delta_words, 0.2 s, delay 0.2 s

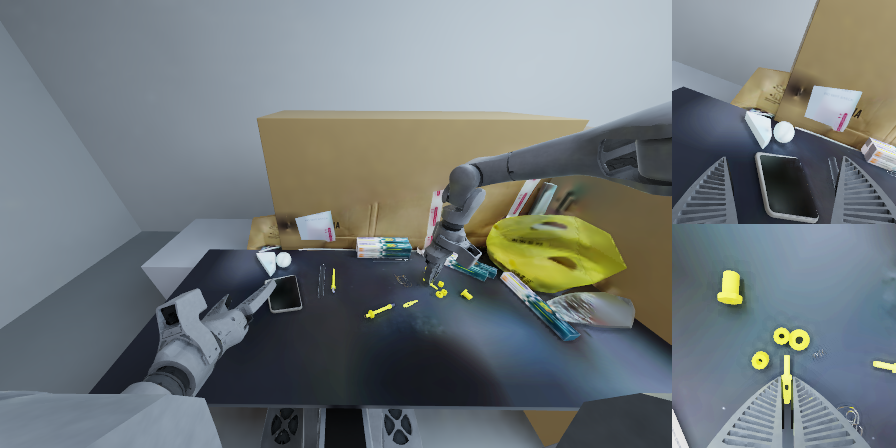R 346 560 477, 0 100 0, -83 0 -55, 9. L -221 426 324, 4 39 92, 93 -34 11, 119. Base. Camera 578, 0 55 83, 100 -1 0

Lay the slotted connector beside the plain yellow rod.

R right 1 up 34 away 1 tipaway 0 close 5 L right 0 close 1 B500500500
